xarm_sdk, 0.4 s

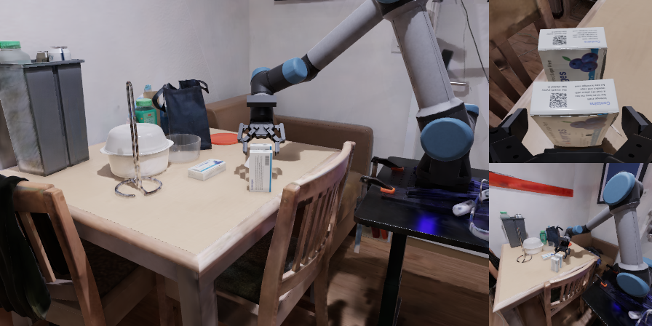R 501 248 93, -30 64 -70, 91 41 -1, 85. Camera 45 1229 446, 44 -83 -34, -89 -46 0
arm.set_servo_cartesian([501.2, 247.8, 92.7, -179.2, -45.2, 113.9])
arm.set_gripper_position(847)

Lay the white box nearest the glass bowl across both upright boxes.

arm.set_servo_cartesian([509.5, 229.5, 114.5, -179.4, -45.1, 114.0])
arm.set_gripper_position(849)
